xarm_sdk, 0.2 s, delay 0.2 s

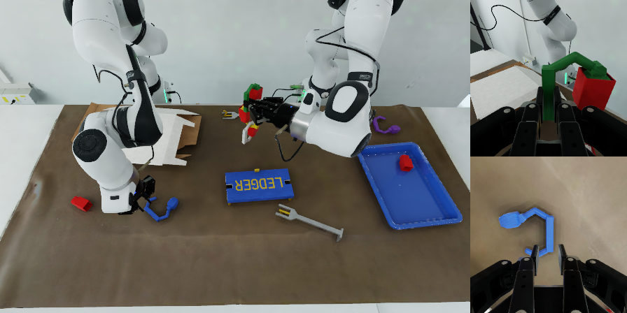R 661 -301 85, -8 8 -99, 75 -66 -11, 28. L 427 22 288, -63 -74 -21, -74 66 -11, 14. Camera 1041 -46 876, -58 3 -82, 2 100 2
right.set_servo_cartesian([660.8, -301.0, 84.7, -173.6, -0.1, 48.7])
right.set_gripper_position(275)
left.set_servo_cartesian([427.5, 21.8, 287.9, -152.6, -76.2, -158.5])
left.set_gripper_position(132)

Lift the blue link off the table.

right.set_servo_cartesian([661.6, -301.7, 84.2, -173.6, -0.1, 48.5])
right.set_gripper_position(272)
left.set_servo_cartesian([440.3, 17.1, 269.0, -147.2, -77.2, -163.9])
left.set_gripper_position(2)
